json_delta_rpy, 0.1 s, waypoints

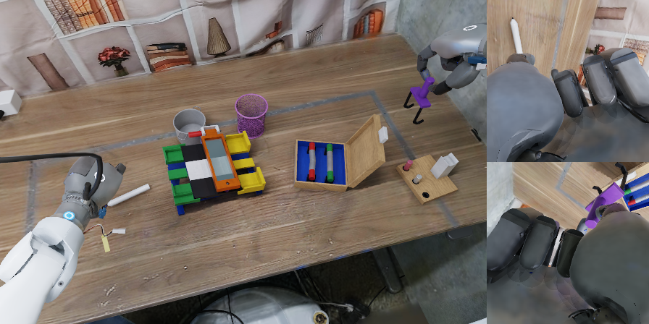R 480 -421 328, 7 -1 -100, -99 15 -7, 13, tips -31 -158 224, -28 -178 225, -10 -145 131, 11 -149 125, 27 -153 115. L 510 259 182, 48 25 -84, 83 -45 34, 33, tips -29 144 235, -29 185 235, -4 146 139, 19 148 135, 33 153 123. Camera 48 86 875, 53 -15 -83, -27 -96 0

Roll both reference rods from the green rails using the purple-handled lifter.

{"right": {"position": {"x": 15.6, "y": 46.3, "z": -13.1}, "rotation": {"roll": -0.2, "pitch": 0.0, "yaw": -3.6}, "grip": 0.00, "thumb": {"thumb_x": -0.1, "thumb_y": 0.2, "thumb_z": 0.1}, "index": {"index_x": 0.1, "index_y": 0.2, "index_z": -0.1}, "little": {"little_x": 0.0, "little_y": -0.2, "little_z": -0.1}}, "left": {"position": {"x": -0.2, "y": -0.7, "z": 0.3}, "rotation": {"roll": 0.0, "pitch": -0.1, "yaw": 0.0}, "grip": 0.37, "thumb": {"thumb_x": 0.4, "thumb_y": 1.0, "thumb_z": -0.3}, "index": {"index_x": 0.5, "index_y": -1.5, "index_z": -0.4}, "ring": {"ring_x": 0.0, "ring_y": 0.0, "ring_z": 0.1}}}
